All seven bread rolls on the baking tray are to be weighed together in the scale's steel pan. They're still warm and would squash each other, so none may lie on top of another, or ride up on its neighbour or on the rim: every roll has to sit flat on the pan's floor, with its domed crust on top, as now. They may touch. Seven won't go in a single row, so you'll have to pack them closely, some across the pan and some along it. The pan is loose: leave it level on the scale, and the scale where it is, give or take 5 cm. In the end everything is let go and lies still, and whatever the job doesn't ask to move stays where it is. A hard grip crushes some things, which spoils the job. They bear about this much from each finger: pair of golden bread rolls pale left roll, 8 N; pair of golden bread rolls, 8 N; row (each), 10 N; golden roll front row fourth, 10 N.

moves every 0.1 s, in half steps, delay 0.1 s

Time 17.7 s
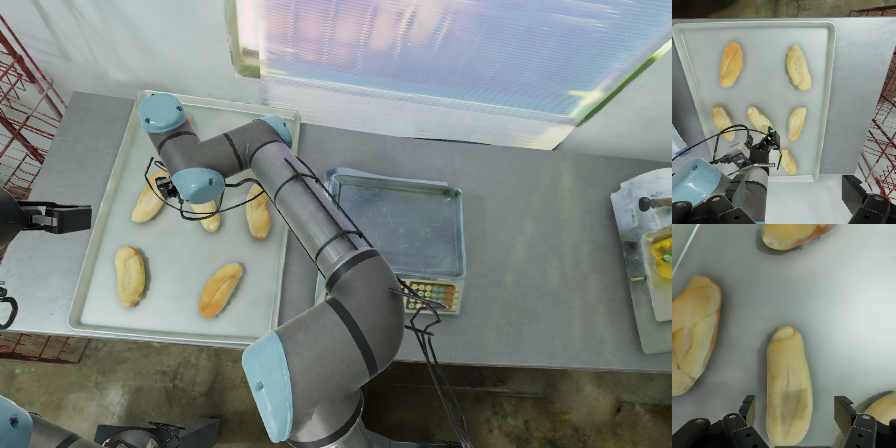C565 R447722366500600500408500460075 L422633316503587549400499508087

R503536501
R503536501
R502534499
R500532500
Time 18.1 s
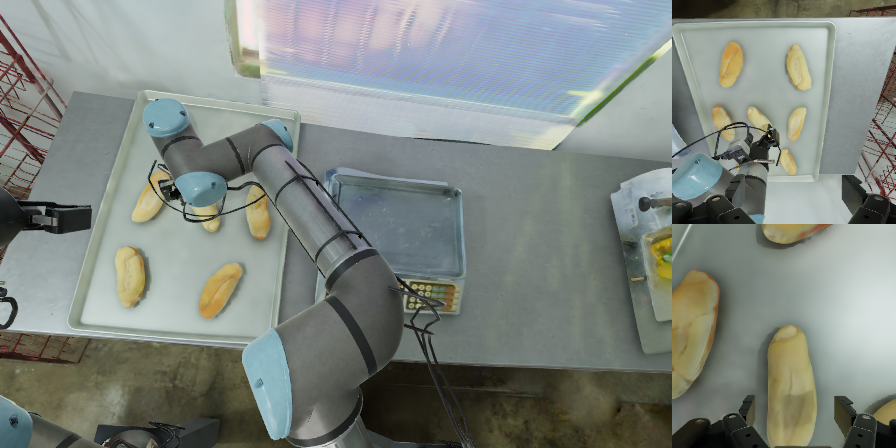C565 R448726366500600500408500460075 L422633316503587549400499508087

R500530500
R499526498
R499524498
R499522498
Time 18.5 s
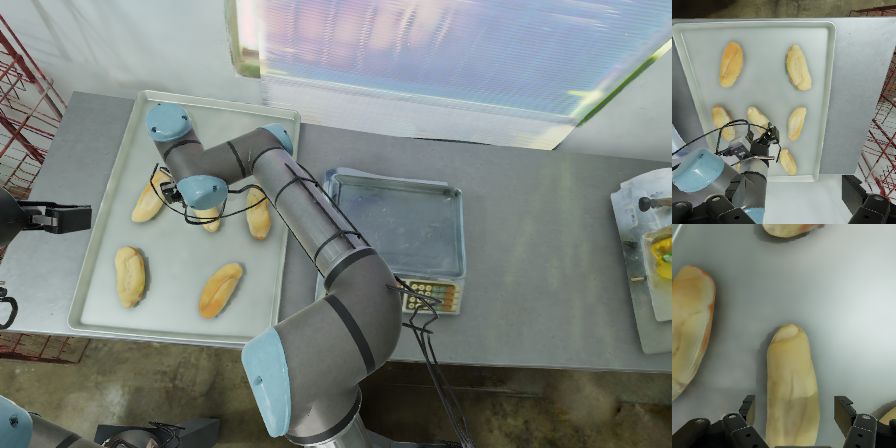C565 R448729366500600500408500460075 L422633316503587549400499508087

R499522498
R499520498
R499518498
R499518498
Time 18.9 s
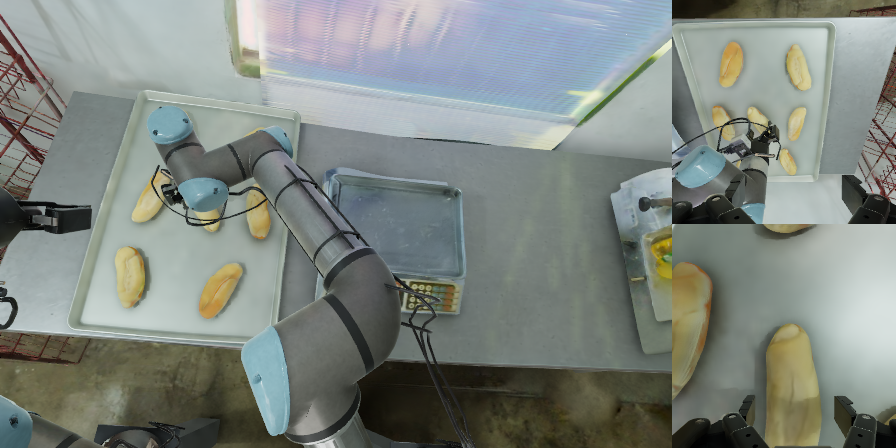C565 R448731366500600500408500460075 L422633316503587549400499508087

R499516498
R499516498
R499514498
R499514498
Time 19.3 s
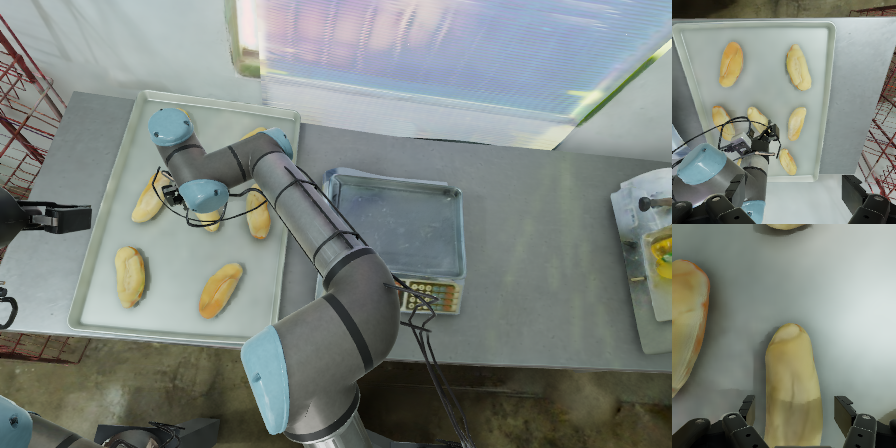C565 R448732366500600500408500460075 L422633316503587549400499508087

R499514498
R499514498
R499514498
R499514498
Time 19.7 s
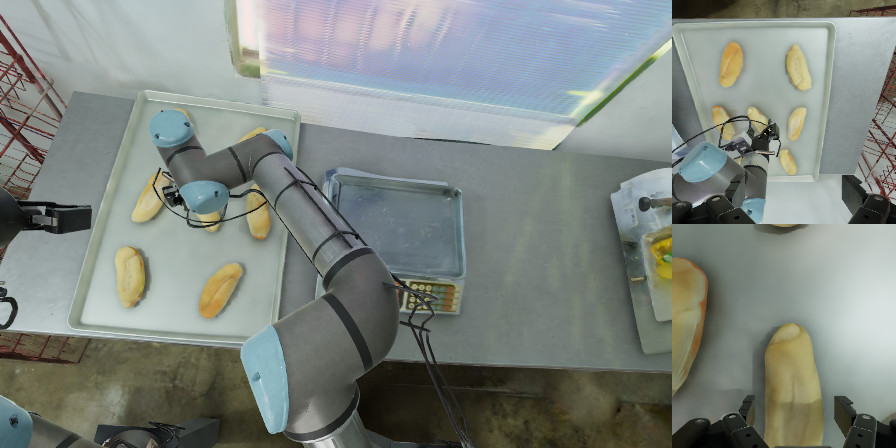C565 R448733366500600500408500460075 L422633316503587549400499508087

R499512498
R499512498
R499512498
R499510498
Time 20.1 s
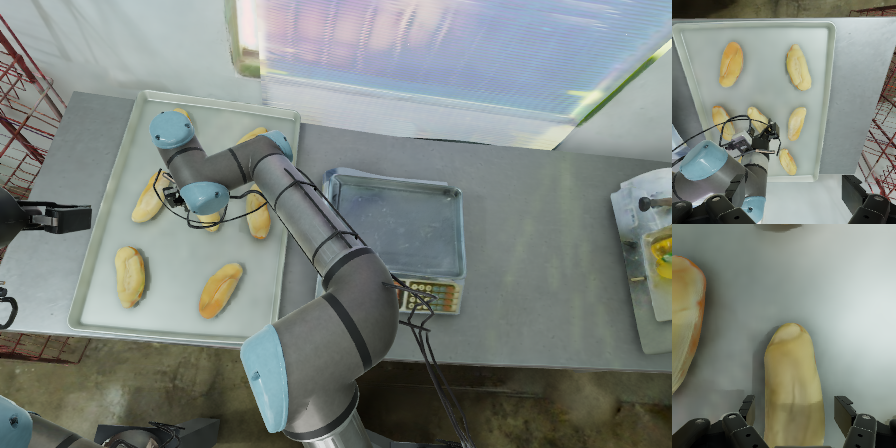C565 R448734366500600500408500460075 L422633316503587549400499508087

R499508498
R499506498
R499506498
R499506498
R500504500
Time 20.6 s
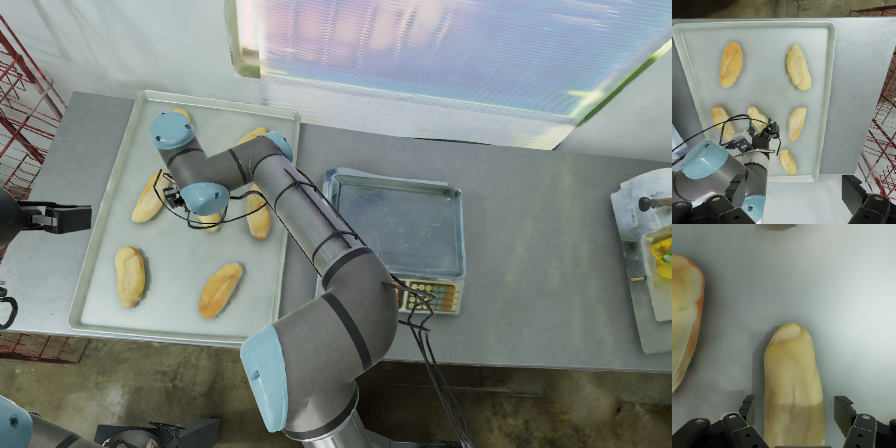C565 R448735366500600500408500460075 L422633316503587549400499508087

hold
hold
hold
hold
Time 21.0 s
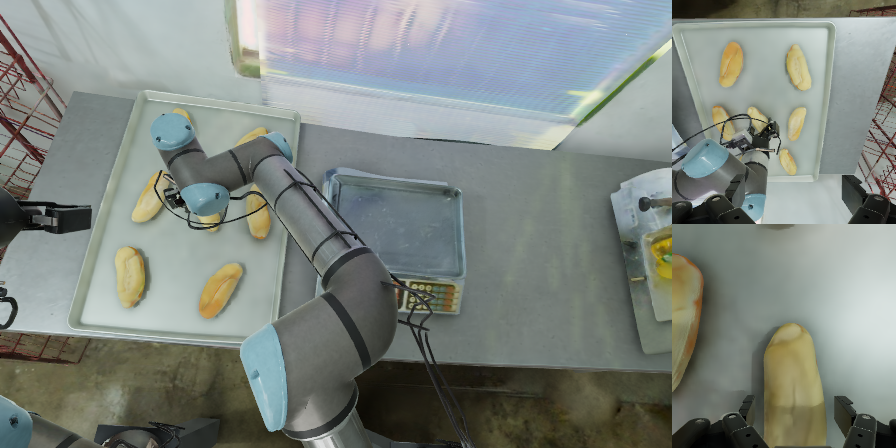C565 R448735366500600500408500460075 L422633316503587549400499508087

hold
R500498500500500500480
R500498500500500500480
R500498500500500500480
hold
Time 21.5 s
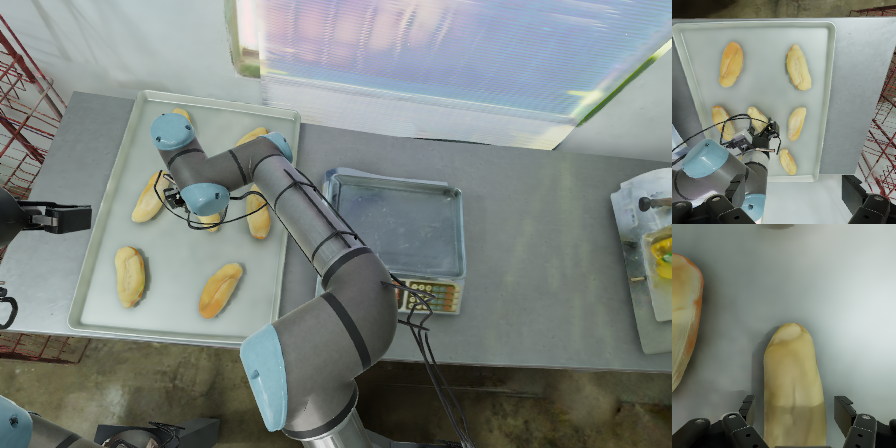C565 R448735366500600500408500460062 L422633316503587549400499508087

R500498500500500500493
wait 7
R500490500
R500480500
R500452500
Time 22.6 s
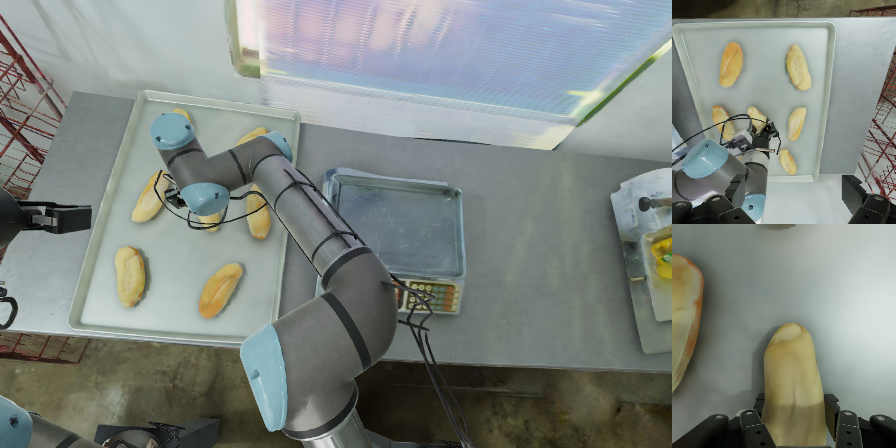C565 R448735366500600500408500460055 L422633316503587549400499508087

R498426501
R513392495
R529364492
R529386492
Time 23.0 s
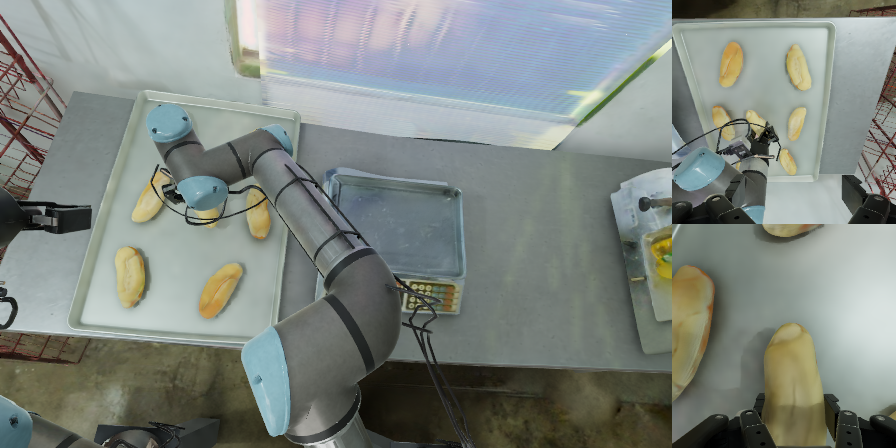C565 R448725366500600500408500460055 L422633316503587549400499508087

R526416493
R516452496
R510476497
R506490499
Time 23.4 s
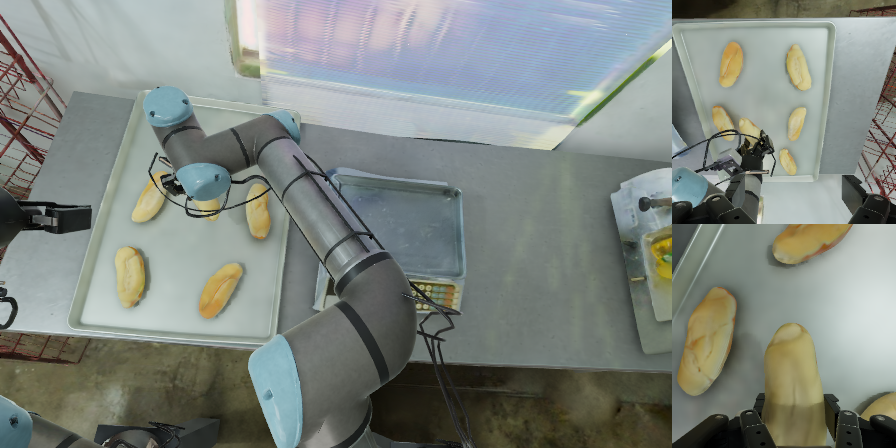C565 R451715365500600500408500460055 L422633316503587549400499508087

R504496498
hold
hold
hold
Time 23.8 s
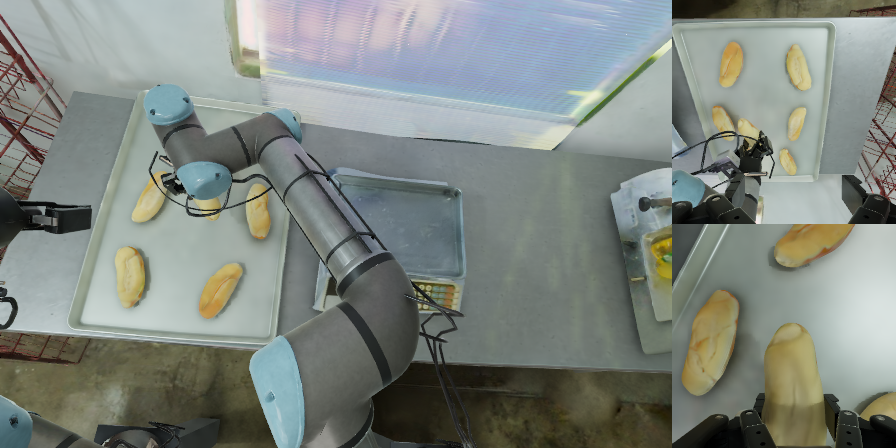C565 R451715365500600500408500460055 L422633316503587549400499508087

hold
R504500503500502500500
R516492505500508500500
R538482508500520500500
R561468509500534500500
R589456511500548500500
R615444508500562500500
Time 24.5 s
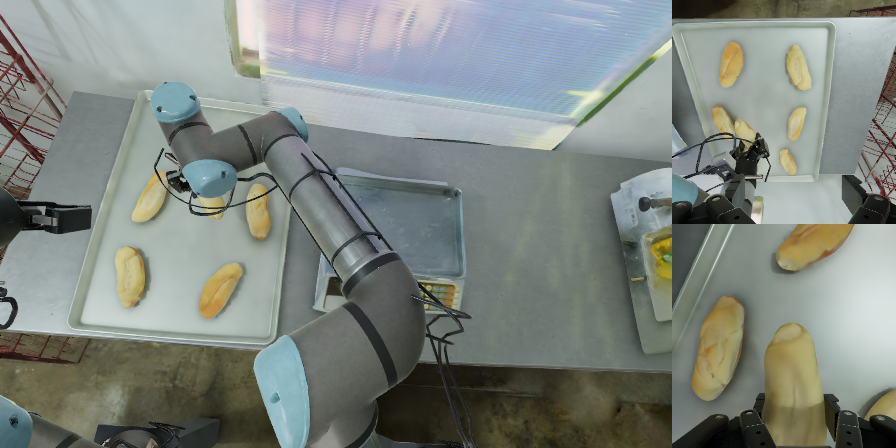C565 R457712365500600500405500469055 L422633316503587549400499508087

R639434507501574502500
R658426502501586502500
R674422493501596502500
R687420482500604500500
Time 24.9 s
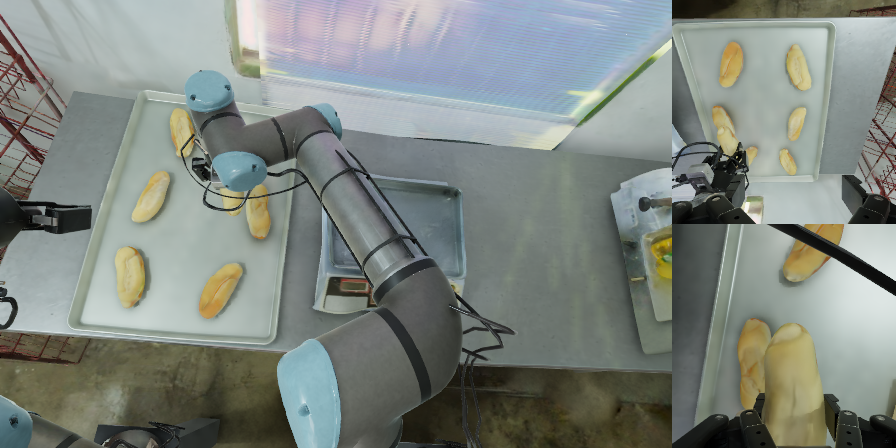C565 R474704366500600500400500500055 L422633316503587549400499508087

R696420471500610500500
R703424458500614500500
R704428446500616500500
R702434434500618500500
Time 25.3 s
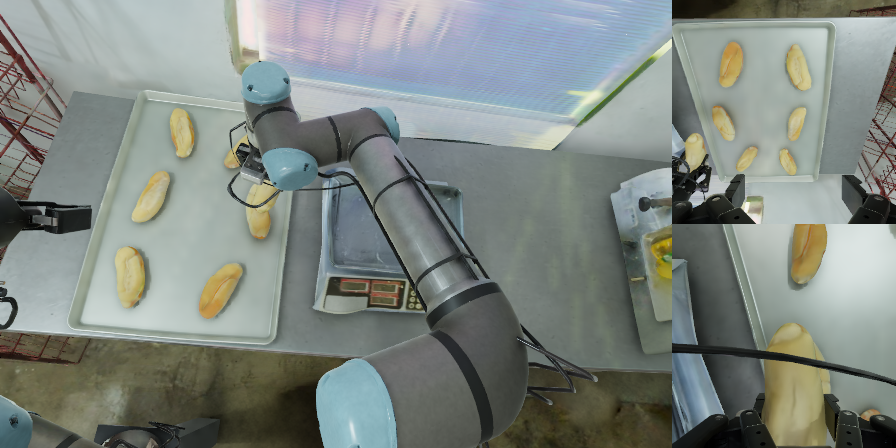C565 R498694363500600500411500545055 L422633316503587549400499508087

R695442424500618500500
R683450415500616500500
R672460409500614500500
R656468406500608500500
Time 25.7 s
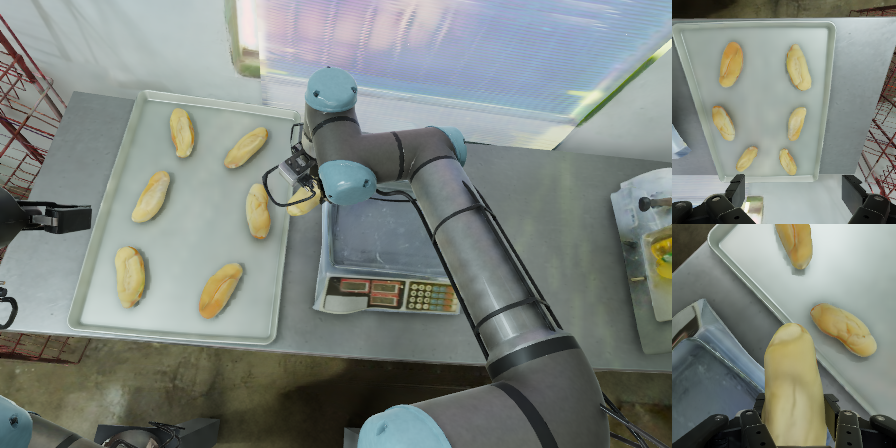C565 R521687353500600499442501582055 L422633316503587549400499508087

R641476407500600500500
R624482409500592500500
R605488416502582499500
R586492426502570499500
